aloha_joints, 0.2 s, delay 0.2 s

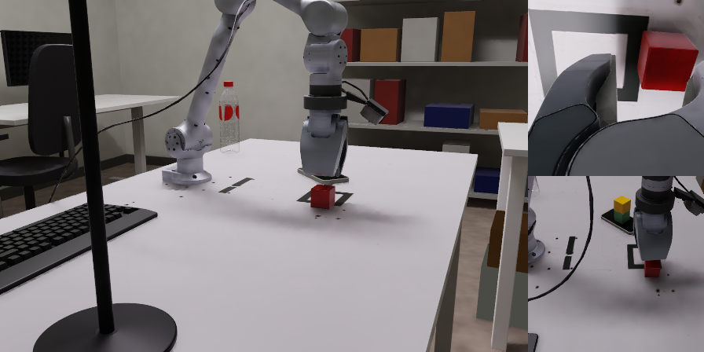R joints -10 114 -87 62 0 77, 365 -67 68, 1 0 -100, 6 -100 0, 56. Camera 650 -1053 304, -38 89 -23, 92 39 -1
[-0.167, 1.991, -1.522, 1.082, 0.006, 1.339, 0.55]

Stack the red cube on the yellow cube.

[-0.200, 2.007, -1.527, 1.085, 0.006, 1.341, 0.56]
